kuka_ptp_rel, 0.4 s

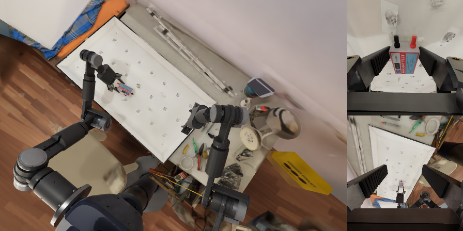R joints 1 109 77 -32 29 117 113, 542 15 384, -3 22 -97, -98 -18 -1, 73. L joints -127 -86 73 -87 -15 127 -93, 511 490 63, 2 -32 -95, 99 17 -3, 56. Camera 382 -30 1317, 14 11 -98, 60 -80 0

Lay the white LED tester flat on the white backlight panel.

R: GRIP(74.5)
L: PTP_REL {A1 0.23, A2 0.04, A3 0.00, A4 0.32, A5 -0.02, A6 -0.47, A7 0.13}
L: GRIP(14.8)
